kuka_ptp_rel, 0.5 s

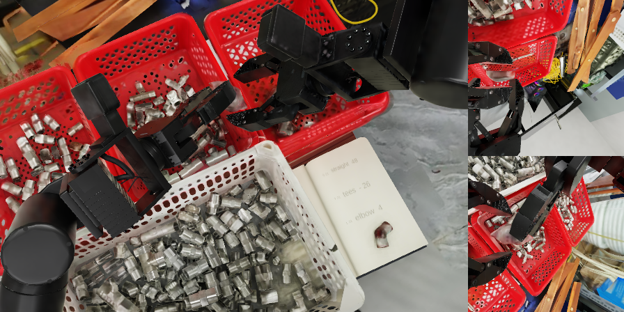R joints -85 -52 88 -114 -70 41 12, 472 -21 193, 26 65 -71, 95 -31 6, 38. L joints -7 22 -12 -123 88 45 30, 479 5 209, 67 -66 -36, -26 -65 71, 8. Camera 164 31 806, 33 -5 -94, -16 -99 0

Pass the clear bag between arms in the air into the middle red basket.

R: PTP_REL {A1 -0.13, A2 -0.18, A3 0.03, A4 0.09, A5 0.29, A6 -0.13, A7 0.40}
R: GRIP(47.9)
L: PTP_REL {A1 0.41, A2 -0.22, A3 -0.28, A4 -0.34, A5 -0.81, A6 -0.52, A7 -0.28}
L: GRIP(0.0)
